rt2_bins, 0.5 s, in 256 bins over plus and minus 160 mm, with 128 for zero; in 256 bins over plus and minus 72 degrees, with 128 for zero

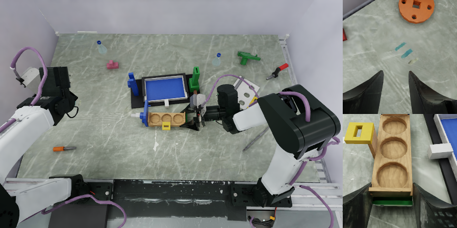R 276 -41 24, 0 97 -25, 100 0 1, 52. L 306 403 110, 47 64 -62, 83 -55 6, 36. Camera 1 -1 720, 39 1 -92, 1 -100 0

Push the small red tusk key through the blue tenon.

0 128 128 128 128 128 128 223 97 175 104 134 124 148 157
